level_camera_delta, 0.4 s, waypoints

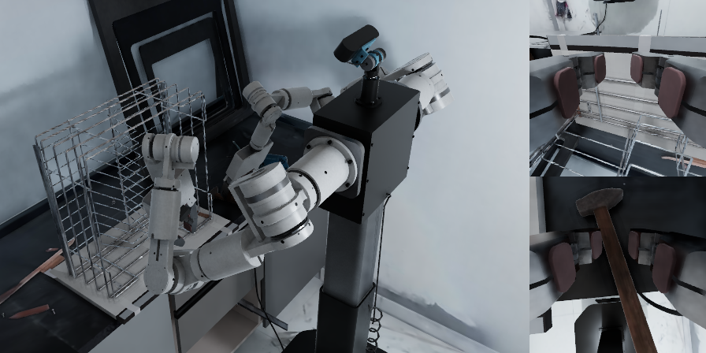R -123 1264 1742, -32 89 31, 68 0 73, 49. L -249 1179 1401, 9 93 35, -59 33 -73, 45. Camera 1299, 0 56 83, 100 0 0

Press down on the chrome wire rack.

R502447499495500496501 L500502500500499500501
